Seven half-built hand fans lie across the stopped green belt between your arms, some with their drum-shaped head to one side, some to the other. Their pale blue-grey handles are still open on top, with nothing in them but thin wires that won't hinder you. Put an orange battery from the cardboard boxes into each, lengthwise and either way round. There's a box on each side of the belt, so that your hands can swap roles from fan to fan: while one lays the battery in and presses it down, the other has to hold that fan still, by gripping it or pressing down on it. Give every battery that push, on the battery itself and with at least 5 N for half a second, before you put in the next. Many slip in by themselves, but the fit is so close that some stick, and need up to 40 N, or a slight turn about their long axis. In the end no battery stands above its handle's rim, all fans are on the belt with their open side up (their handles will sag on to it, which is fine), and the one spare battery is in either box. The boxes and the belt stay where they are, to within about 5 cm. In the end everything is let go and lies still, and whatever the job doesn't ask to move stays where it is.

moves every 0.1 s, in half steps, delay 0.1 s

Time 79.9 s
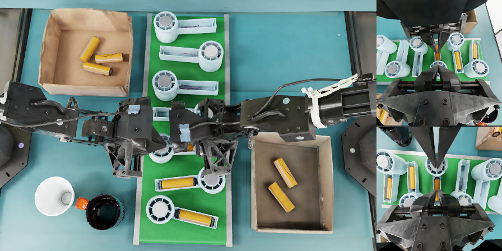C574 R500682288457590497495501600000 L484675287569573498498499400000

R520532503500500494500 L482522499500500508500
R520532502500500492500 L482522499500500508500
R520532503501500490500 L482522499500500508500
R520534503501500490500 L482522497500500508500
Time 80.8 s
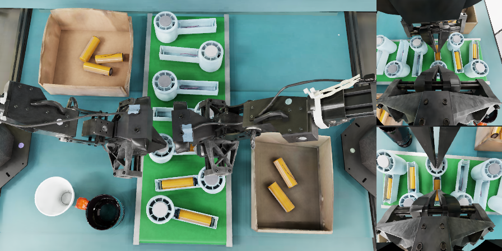C574 R500682288456590497495500600000 L484675287569573498498499400000

R520532502499500489500 L482522499500500508500
R520534502499500489500 L482522499500500508500
R518532503499500489500 L482522497500500508500
R518532503501500490500 L482522499500500508500
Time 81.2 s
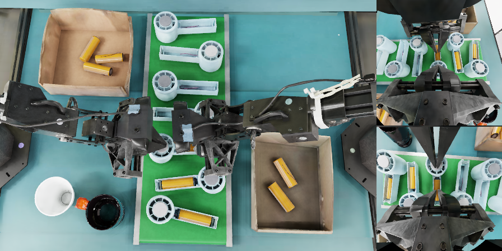C574 R500682288455590497495501600000 L484675287569573498498499400000

R518530503500500492500 L480522497500500508500
R518532501501500490500 L482522497500500508500
R518508501500500492500 L477488500500500516500
R520486503500500492500 L474454503500498523500
R522450502500502500500 L443438540499482533500
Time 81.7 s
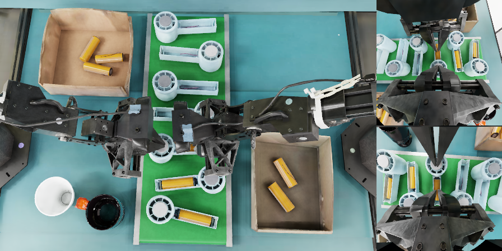C574 R502682288458591497495501600000 L481674287562578498498499400000

R512410503498506514500 L424424578498464531500
R515396527499514525500 L402448612497448532500
R527404551501520525500 L393472624495442532500
R541436584504528524500 L388486625491436531500
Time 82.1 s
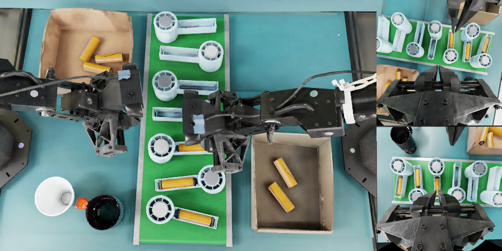C574 R506666292447585501503501600000 L463665306541590511529499404000

R550458603506534524500 L387492622489434530500
R546496590504530522500 L386496620490430522500
R535520568503524519500 L388494618492428514500
R519536528501512511500 L390494619496424507500
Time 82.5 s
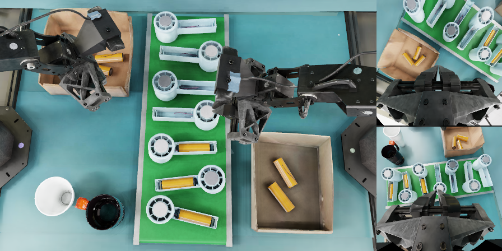C574 R512663305439578512519500598000 L447664326525595518562499421000

R508538500499504504500 L387500616496424505500
R502526492 L403524593499438502500
R500520494 L422544572499450502500
R501516496 L454550537499472502500
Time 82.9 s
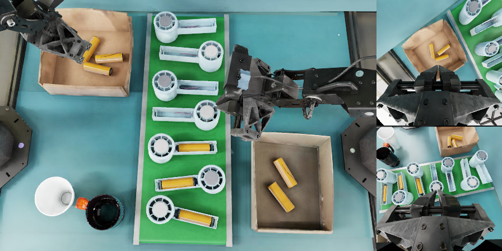C574 R513666306437576513521501598000 L431666344515595526588499452000

R503516497 L478550511498490501500
R503514497 L490534497
R501514496 L495520495
R501514496 L493512494
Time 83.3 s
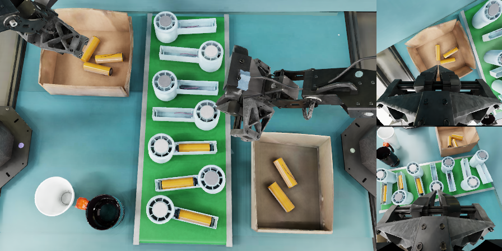C574 R513666306437576513521501598000 L429671346515595526590498456000

R501514496 L493510494
R501514496 L493510494
R501514496 L493508494
R501514496 L493508494
R501514496 L493508494
R501512496 L493508494
R502510499 L493508494
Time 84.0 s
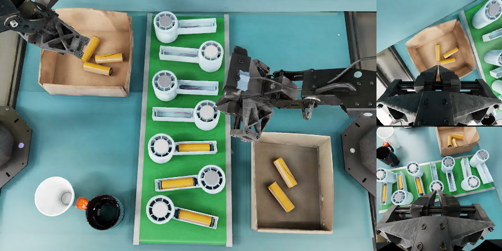C574 R513667306437577513521501598000 L429672346515595526590498456000

R501506498 L493508494
R501504498 L493510494
R502504501 L495506496
R502506501 L497504497
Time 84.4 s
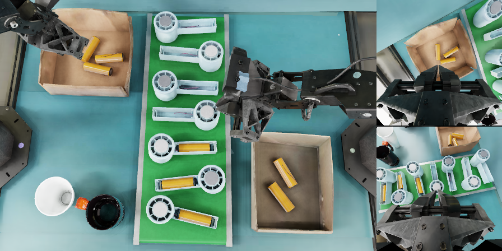C574 R513667306437577513521501598000 L428672346514596526590499456000

R502506501 L497504497
R501504498 L497504497
R501504498 L497504497
R501504498 L497504497
R502504501 L499504498
R502504501 L497504497
R502504501
R501506498 L497504497
R502504501 L499504498
R502504501
hold
R501504498 L506514516499498502534
L516528533499498502534
L526546557502498501524
L535552574502498499506
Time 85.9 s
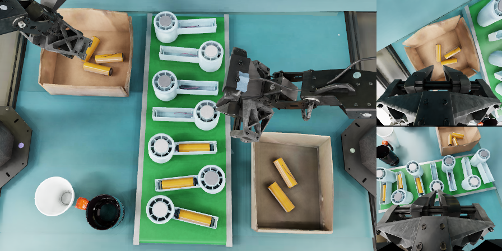C574 R513667306437577513521501598000 L430678349512596525590500457033

R502504501 L530562562
R500502500 L523568544
L516558525
L511544513
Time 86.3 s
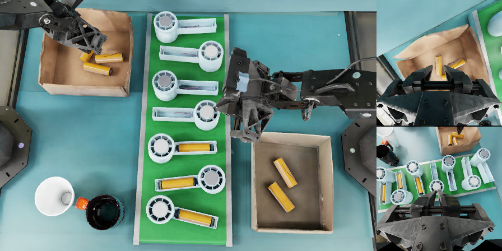C574 R513668306437577513521501598000 L434691358512596525590500457034

L502530507
L499526502
L498514499
L498506499
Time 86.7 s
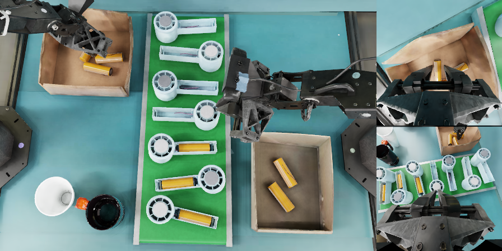C574 R513668306437577513521501598000 L434695358512596526590500457034

hold
hold
hold
hold
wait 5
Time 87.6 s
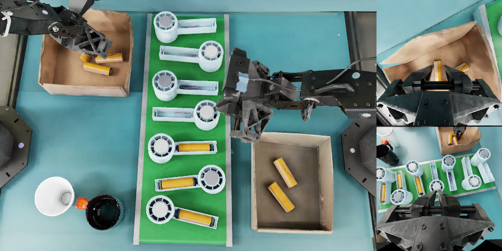C574 R513668306437577513521500598000 L434695358512596526590500457034

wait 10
L500498500500500500466
L500500500500500500466
L500500500500500500479
L500500500500500500481
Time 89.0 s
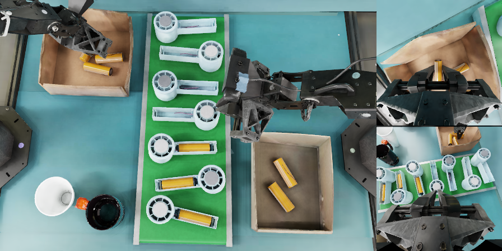C574 R513668306437577513521500598000 L434695358512596526591500457020

L500500500500500500481
L500500500500500500481
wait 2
L500478500
L498458499
L500420500
L505394504
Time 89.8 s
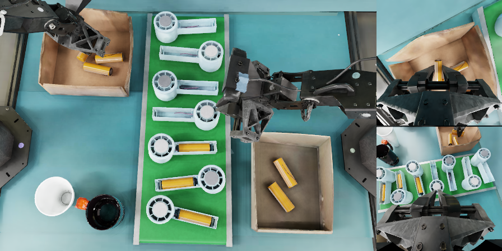C574 R513668306437577513521500598000 L433690357511596525591500458020

L509376507502504499490
L509374507503508497490
L518380495505518497490
L527386485505526495490
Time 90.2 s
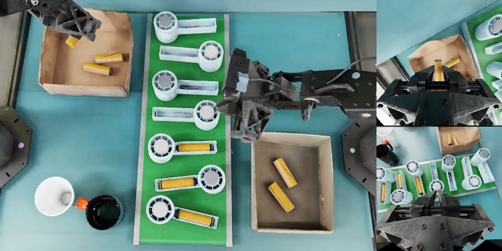C574 R513668306437577513521501598000 L433669358513596526589500454020

L556426457506542493490
L581464431506554493490
R494506500 L598488415506560493490
R485506502 L599496412504560493490
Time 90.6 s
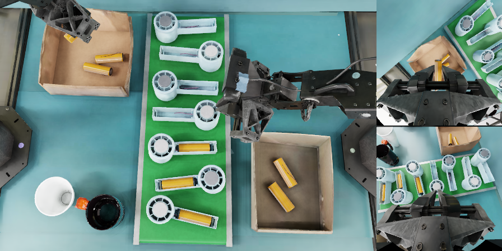C574 R513668306438577513521501598000 L444660348523594524573500431020

R476514504 L596502410504560495490
R467514505499500504500 L594502410504560495490
R474518505 L596506410502558494490
R482520503 L598506411502556494490
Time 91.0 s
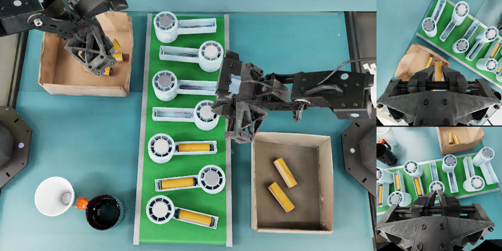C574 R510672306438577512521501598000 L458661333534593516544500410020

R491518504 L601504408500554492490
R495518503 L603502400498554491490
R499520502 L602502396496554491490
R504524501 L602502394496552491490
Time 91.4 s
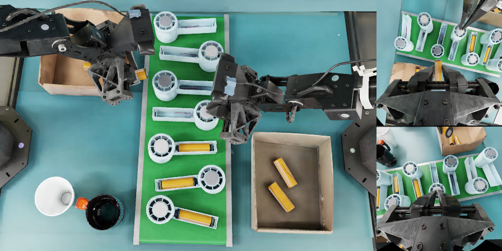C574 R508674306436576512521502598000 L474661317541591504513499401020

R504522501 L581522419496538493490
R506520500 L560540442497524495490
R508520500 L535544481501510498490
R509520498 L517540505504504499490
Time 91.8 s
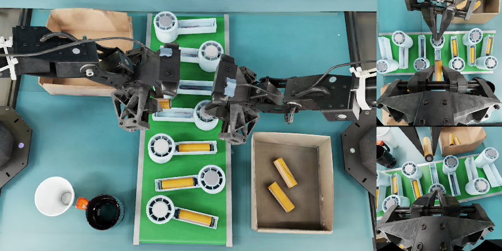C574 R507675306435575513521502598000 L484666307544590496496498400020

R510520501 L510524509
R511520499 L503518503
R511520499 L504510501
R511520499 L504510499
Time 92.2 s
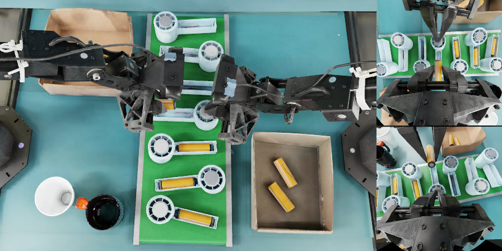C574 R507675306434574513521502598000 L484668308544590498496500400020

R511520499 L504510499
R511520499 L504508499
R511520499 L502508499
R511520499500500494500 L502504499
R511520499
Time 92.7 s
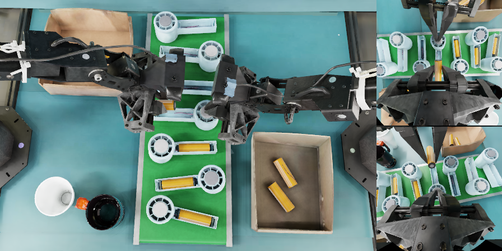C574 R507675306434574513521501598000 L484669308544590498495500400020

R513520499
R511520499 L502502499
R511520499
R511520499
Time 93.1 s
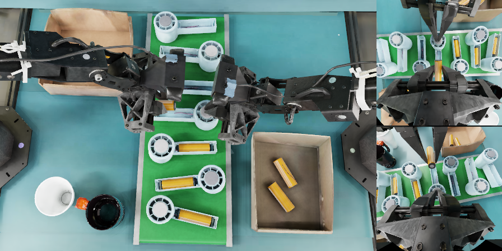C574 R507675306434574513521501598000 L485670308544590497495500400020

R513520499500500494500
R513520499500500494500
R511518499
R511520499498500493500 L513504499
R511520499498500493500 L523508498500498500490
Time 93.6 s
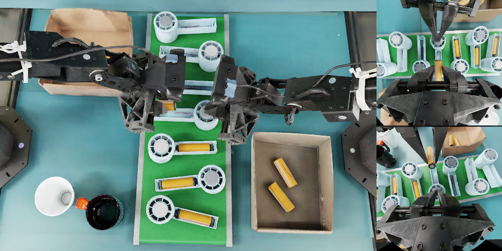C574 R507675306434574513520501598000 L485671308543590497495499400020

R511520499498502493500 L538512496
R511520499498502493500 L546514492499496498490
R511520499 L539520488
R511520499 L524524488497498497490
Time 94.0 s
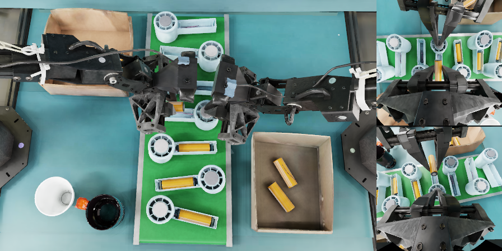C574 R507675306434574513521501598000 L490674308543590498497499400020

R511520499 L513522491
R511520499 L507520496
R511520499 L502518501502502501490
R511520499 L496518505
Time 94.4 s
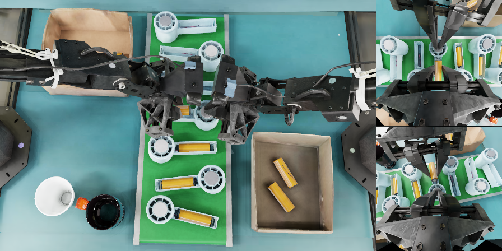C574 R507675306434574513521501598000 L493678307544590497498498400020

R511520499 L495510505
R511520499 L495506503
R511520499 L495504503
R511520499 L494502500
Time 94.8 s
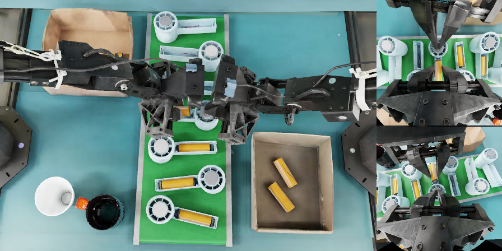C574 R507675306434574513521501598000 L493679307544590497497499400020

R511520499 L493502502
R511520499 L494502500
R511520499 L495502503
R511520499 L495502503
R511520499 L495502503
R511520499 L495502503
R511520499 L495502503
R511520499
R511520499
R511520499
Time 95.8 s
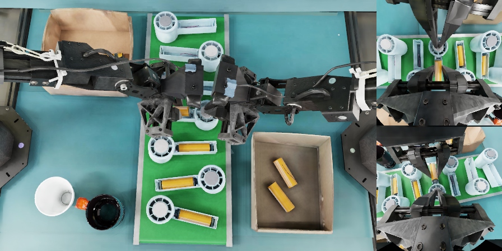C574 R507675306434574513521501598000 L492679308543590497497498400020

R511520499
R511520499
R511520499
R511520499
R511520499
R511520499
R511520499
R511520499
R511520499
R511520499
R511520499
R511520499 L500496500502500499514
R511520499 L500496500502500499509
R511520499 L500494500501500498507
R511520499 L501496498
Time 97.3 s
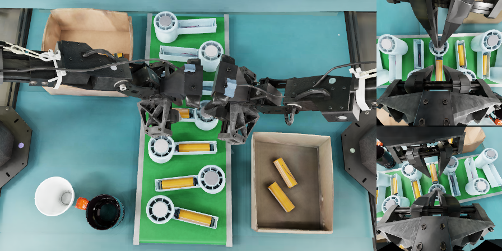C574 R507675306434574513521501598000 L492679308544590498497499400029

R511520499 L501496498
R511520499
R511520499
R511520499 L502496499
R511520499 L502496501
R511520499
R511520499
R511520499 L502496501
R511520499 L502496499
R511520499
R511520499
R511520499
R511520499
R511520499
R511520499 L494476498500500500494
R511520499 L488454499500500500494
